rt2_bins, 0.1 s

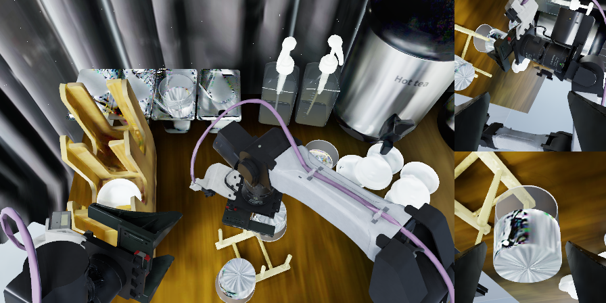R 310 -74 102, 3 4 -100, 94 -35 1, 87. L 212 111 300, 75 -43 -50, 44 -24 86, 87. Camera 50 36 812, 51 -5 -86, -9 -100 0

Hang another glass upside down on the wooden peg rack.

0 130 126 140 128 127 127 12 128 128 128 128 128 128 0
